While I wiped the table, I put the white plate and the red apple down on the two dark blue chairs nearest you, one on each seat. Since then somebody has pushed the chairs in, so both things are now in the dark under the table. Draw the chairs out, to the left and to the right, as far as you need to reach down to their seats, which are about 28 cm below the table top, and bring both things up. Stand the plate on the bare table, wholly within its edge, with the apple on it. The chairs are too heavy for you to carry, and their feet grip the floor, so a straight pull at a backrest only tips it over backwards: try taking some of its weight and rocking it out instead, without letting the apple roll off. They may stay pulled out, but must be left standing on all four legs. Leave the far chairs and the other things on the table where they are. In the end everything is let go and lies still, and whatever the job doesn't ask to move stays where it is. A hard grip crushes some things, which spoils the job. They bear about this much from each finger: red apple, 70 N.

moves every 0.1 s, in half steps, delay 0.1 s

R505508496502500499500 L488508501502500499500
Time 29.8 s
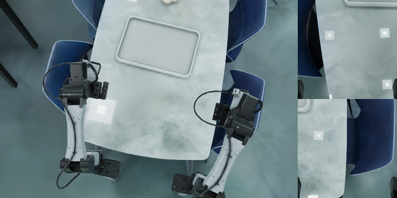C572 R577799337511587548598499480098 L442800365512588546597500476098

R511514495504502501500 L477514500503498497500
R525530485511504501500 L450532500509496493500
R535536476519504501500 L433538498516498491500
R541548468526504503500 L413550494522500490500
R545558467528502504500 L405558496526504488500
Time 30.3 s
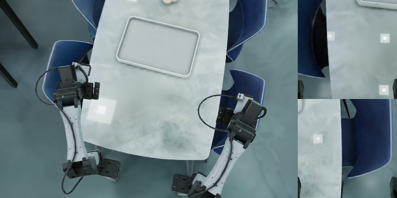C572 R584808334515584553596500473098 L428809366510585552599497486098

R545566467528500504500 L401566497527506486500
R541568468529498506500 L406568500529510485500
R539566470531498506500 L409566503531512485500
R538564474533496505500 L409566507531512485500
R537564477532496503500 L407570508529510484500
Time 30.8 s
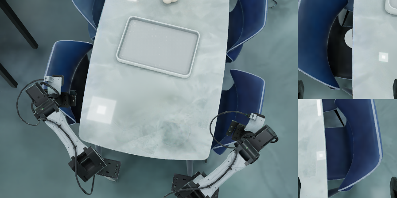C572 R597824327518575563594507466098 L404823365511576565599492494098

R537562477532496503500 L407570508531508485500
R539562476535498505500 L405566508533506484500
R543566477533498505500 L405566508533506484500
R536564479531496508500 L413558508531506485500
R529556484529496506500 L422550510530504487500
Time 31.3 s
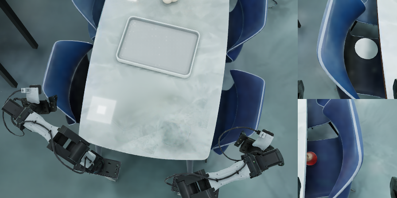C572 R610840320522562575591514462098 L379842366515564576598481496098

R518534491524494506500 L439522513527504494500
R509520495520494505500 L452498514525506499500
R502504501515494500500 L472480512520506505500
R497498503510494499500 L482476511517506508500
R495494504506496500500 L488476510512506507500
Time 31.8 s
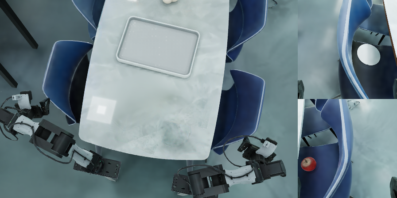C572 R614848317521555581591520463098 L370850366518555581597475495098

R497494503506496500500 L490480509510504505500
R499494502 L490480507510504505500
R499496502 L491482507507504504500
R498496501 L491486505507502504500
L495492504
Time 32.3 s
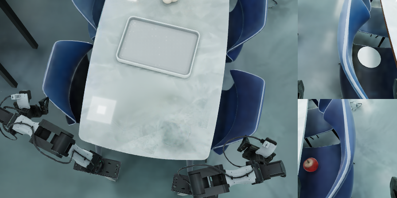C572 R614848317520553583591521465098 L369848367518553583597477493098

hold
hold
hold
hold
R500510506502506499482 L503510503502496499482
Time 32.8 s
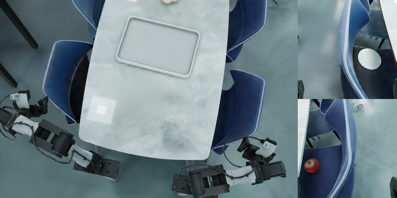C572 R614847318519552583592521466098 L369847367518551584597477492098

R499518513504510499482 L507518509504492499482
R491540526509518504491 L527546513507482490491
R486556537512526507500 L545564518509474481500
R481572543517534516500 L559570525511468472500
R483588542518542526500 L558570529511464466500
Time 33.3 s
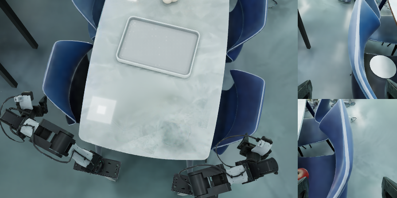C572 R614851323530541586592511463080 L367854371507543590599489497080

R495590541515544531480 L543568534508464462480
R512586540513544532480 L531580537502464458480
R532570539510542526491 L516580543499464459490
R542560538509540523500 L505568548498466465500
R544538531508534514500 L498554536498470471500
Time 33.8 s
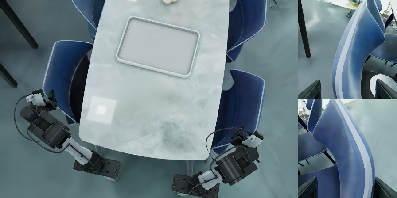C572 R613866334541534585584522450061 L374863382497530595598481509060

R547516526508528506500 L494540524496474478500
R538502516505522503460 L491524513496480485460
R528496511504516501460 L491510507497486490460
R523492508504510499462 L491504505498490494462
R517490510504506499472 L490504503497490497472
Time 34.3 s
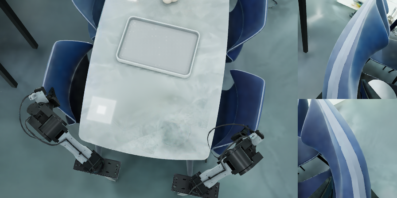C572 R617871337549535580577527442025 L375869386493531595595472516026

R517490510504506499475 L490504503497490497475
R517490510504506499476 L490504503497490497475
R515490510504506499477 L490504503497490497475
R515490510506504498477 L492502502499492498490
R546484493507506504490 L458496498498490492490
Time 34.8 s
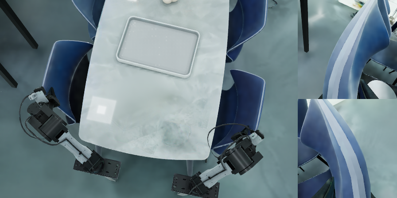C572 R617871337549535580576527441024 L374869386491531595594471518025

R576478474507508509490 L423490493497490488490
R590472458511504509490 L400484485500492485490
R587470440513502511490 L391482469504492484490
R557466430518502503490 L412478446509490489490
R536462423522504498490 L431474426514488492490
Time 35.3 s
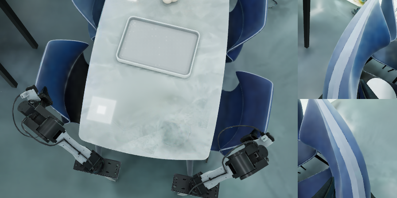C572 R627872333546538580574533441024 L365870387494535594592466519025

R514460434521522494490 L456474419513472494490
R494458450517536493490 L473474418511458495490
R499460482510542493490 L483474447505450496490
R515462502505548496490 L480476474499446496490
R547462518502540499490 L466478512496454493490
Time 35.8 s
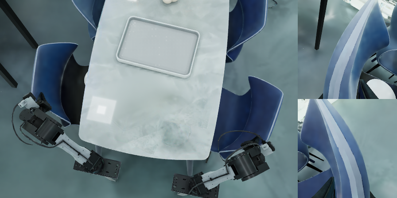C572 R628872327559536572564534431024 L363870380479532592588466532025

R574462525501534502490 L449478531495462491490
R600464523501520502490 L434478540493476491490
R607472517501506504490 L427478550494490493490
R585480490504490505490 L440482523497506497490
R564482477507476504490 L453486503503518497490
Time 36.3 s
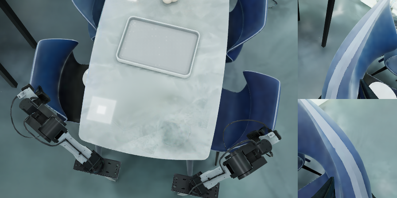C572 R637869336557541572566529431024 L358869388476539589587469538025

R551484452511470503490 L459488479508524491490
R544478444516466499490 L459484466511530495490
R547470439521476494490 L447482453516524498490
R551466423524486491490 L435480440518514499490
R545464410524506489490 L435478427521496500490
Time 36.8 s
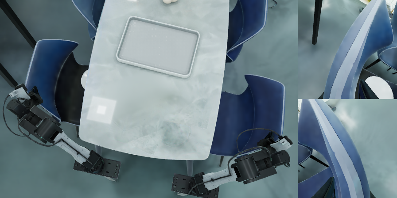C572 R645872329541541581575535444024 L353870387490539592590464524025

R537464404521522488490 L437476412520480503490
R519464420516540489490 L454478411515466502490
R510466433510552491490 L466480418511456501490
R526466461505556495490 L467480451502452499490
R545468483499558498490 L465482479497450497490
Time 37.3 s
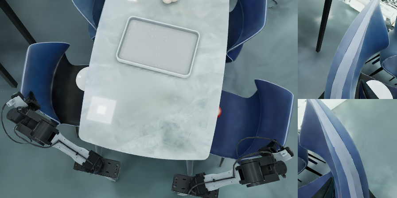C572 R646871321554533578569537437024 L350869380481530593588463530025

R570476511495538495490 L449482517493458496490
R591484526493518491490 L433482536492466494490
R583486522497506490490 L420480541493480496490
R555490520497498488490 L424482553493492498490
R508496500498490492490 L439484526496510499490
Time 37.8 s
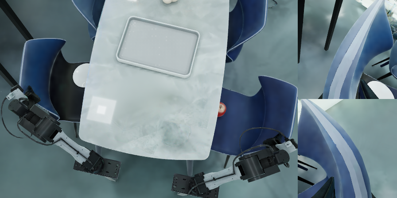C572 R655870329559533574567531433024 L346869388474537589585466539025

R487496489499488496490 L457486502499522498490
R485494492498490494540 L464488475506526492490
R486494496498490494540 L464484460512530497490
R486494496499492496540 L449482444516522499490
R488494495499494496518 L435480431521514500490
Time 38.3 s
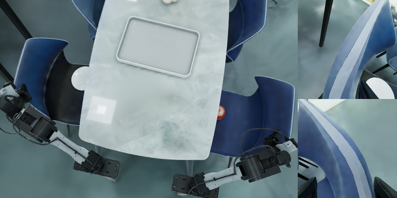C572 R655870329556533576569530435066 L339870390487540591590465528025

R490496493498494494511 L434480415521496500490
R490496493498494494500 L435478398519480501490
R490496493497496497500 L451480393515464500490
R490500495 L460480397510454499490
R478486481 L464482433501450498490
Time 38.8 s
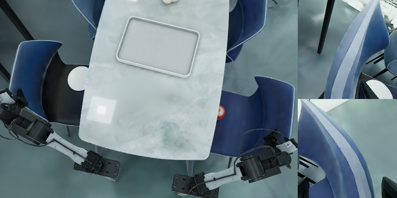C572 R654870328556532577571529436080 L335869384485531594589464526025

R471472465 L458484470496450495490
R452442435 L458492520494462500490
R437422412 L458500551495476504490
R440426421 L463502540497490505490
R453436445502494493500 L471504535497498505490
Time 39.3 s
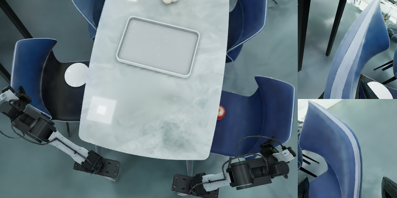C572 R646861316557534575569530434080 L335869388474531591587466537025

R469472478501492498500 L499508504495510505490
R479494493502494499500 L521506486497518505490
R488504503 L523506487497518505540
R492506502 L524506489497516505540
R496504501 L523504493499514504540
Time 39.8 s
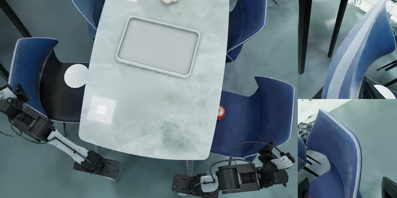C572 R641855311556532577572528436080 L333869390474532591588469536049

R496504501 L521502492499512504517
R498504501 L521502492501512502510
L519502493501512502500
L517502493500508500500
L510500493
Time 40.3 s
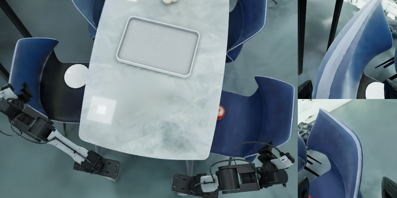C572 R641855311555532577572528437080 L335870389478532592590470532079

L505498495
L504480478
L507464460
L513432423
L517396399504500507500
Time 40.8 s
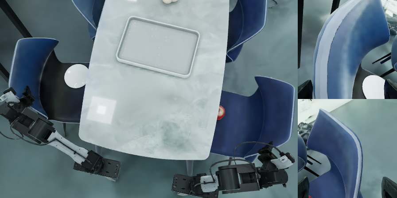C572 R641855311555532577572528437080 L338871384480535592589467532079

L513396409505502511500
L512412432506504513500
L514452469505506509500
L514480492501506504500
L509490502
